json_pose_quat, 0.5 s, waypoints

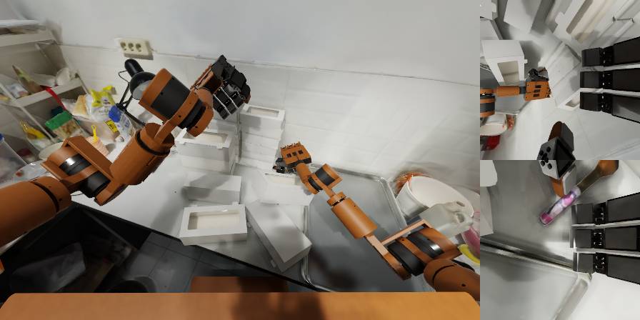R 698 -276 12, -29 -18 -94, -62 78 5, 28, tips -136 -56 128, -125 -87 123, -104 -116 123, -84 -143 112. L 641 -8 455, -6 -77 -63, 57 50 -66, 46, tips -133 60 128, -139 112 128, -116 140 126, -90 162 115. Base. Head 0 45. Camera 89 2 708, 72 -1 -70, 0 -100 0
{"right": {"position": [0.698, -0.276, 0.012], "rotation": [0.171, 0.327, -0.929, 0.035], "gripper": 0.028, "thumb": [-0.136, -0.056, 0.128], "index": [-0.125, -0.087, 0.123], "middle": [-0.104, -0.116, 0.123], "ring": [-0.084, -0.143, 0.112]}, "left": {"position": [0.641, -0.008, 0.455], "rotation": [0.101, 0.283, 0.859, -0.415], "gripper": 0.046, "thumb": [-0.133, 0.060, 0.128], "index": [-0.139, 0.112, 0.128], "middle": [-0.116, 0.140, 0.126], "ring": [-0.090, 0.162, 0.115]}, "base": [0.000, 0.000, 0.000], "head": [0.000, 0.785]}

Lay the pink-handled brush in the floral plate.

{"right": {"position": [0.700, -0.276, 0.010], "rotation": [0.173, 0.328, -0.928, 0.031], "index": [-0.125, -0.086, 0.122]}, "left": {"gripper": 0.045, "thumb": [-0.133, 0.061, 0.128], "index": [-0.139, 0.112, 0.129], "middle": [-0.117, 0.140, 0.126], "ring": [-0.091, 0.163, 0.115]}}
